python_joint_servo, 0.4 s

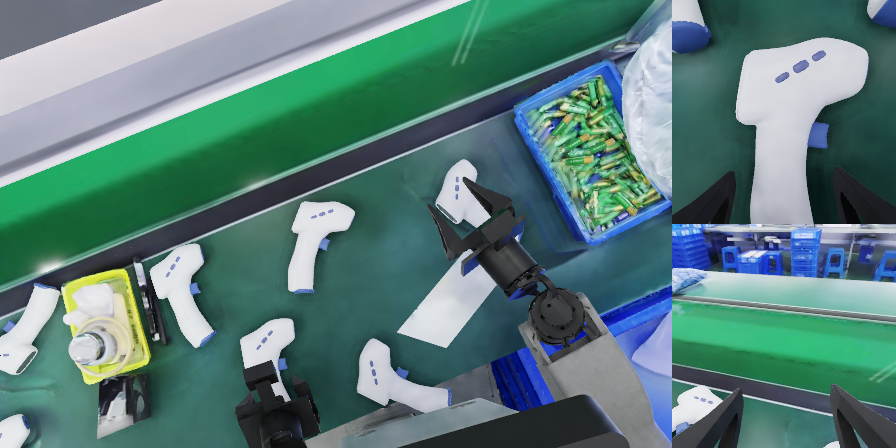R joints 38 -14 5 131 -6 -13 9, 393 -138 197, 91 37 -20, 37 -93 0, 58. L joints -48 29 -21 -132 39 32 -44, 204 173 33, 54 3 -84, 6 -100 0, 64. Camera 245 62 1303, 14 -4 -99, -26 -96 0
right.servo_j([0.659, -0.243, 0.094, 2.284, -0.101, -0.230, 0.154])
right.gripper.move(0.058)
left.servo_j([-0.843, 0.504, -0.361, -2.310, 0.684, 0.566, -0.775])
left.gripper.move(0.064)

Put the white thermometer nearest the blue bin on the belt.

right.gripper.move(0.059)
left.servo_j([-0.830, 0.507, -0.363, -2.284, 0.678, 0.562, -0.760])
left.gripper.move(0.024)
